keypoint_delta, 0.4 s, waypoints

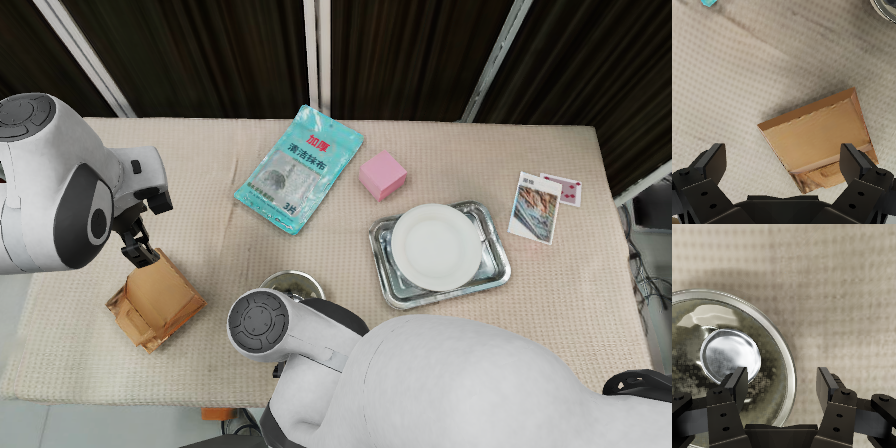R -82 834 112, 0 100 8, -1 8 -100, 52. L -308 702 260, 0 100 0, 37 0 -93, 85. Camera 892, 0 93 37, 100 -1 0

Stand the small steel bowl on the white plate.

R498508499498503461499497541 L500500500498500504502500495
